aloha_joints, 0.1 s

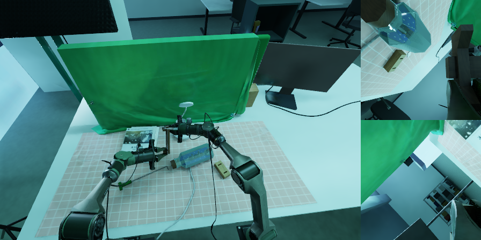R joints 22 123 -108 81 47 41, 482 71 257, 32 91 -25, -71 5 -70, 12. L joints -11 88 -60 -74 50 -26, 360 92 221, 38 -80 -46, 72 -6 69, 19. Camera -42 31 916, 66 -4 -75, -8 -100 -2
[-0.183, 1.533, -1.051, -1.284, 0.874, -0.455, 0.19, 0.384, 2.151, -1.877, 1.414, 0.827, 0.707, 0.12]

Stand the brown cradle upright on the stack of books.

[-0.183, 1.534, -1.052, -1.284, 0.874, -0.455, 0.15, 0.384, 2.151, -1.877, 1.414, 0.827, 0.707, 0.00]
